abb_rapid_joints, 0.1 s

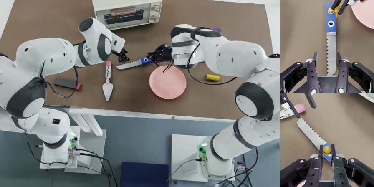R joints 33 -1 4 -141 108 155 -129, 427 -27 78, 26 74 -62, 94 -35 -3, 15. L joints -10 -11 -31 -146 -49 154 75, 414 96 81, 16 -42 -89, -94 -34 -1, 43. Camera -223 -1 1111, 38 1 -92, 7 -100 2
T_ROB_R: MoveAbsJ [33.4,-1.2,4.1,-141.0,107.7,155.2,-129.2], vmax, fine, tool0;
T_ROB_R: g_MoveTo 15.4;
T_ROB_L: MoveAbsJ [-9.5,-10.7,-31.0,-146.4,-49.2,154.4,75.1], vmax, fine, tool0;
T_ROB_L: g_MoveTo 43.4;

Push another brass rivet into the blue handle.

T_ROB_R: MoveAbsJ [33.7,3.6,4.3,-137.5,111.0,155.5,-133.7], vmax, fine, tool0;
T_ROB_R: g_MoveTo 0.0;
T_ROB_L: g_MoveTo 43.8;
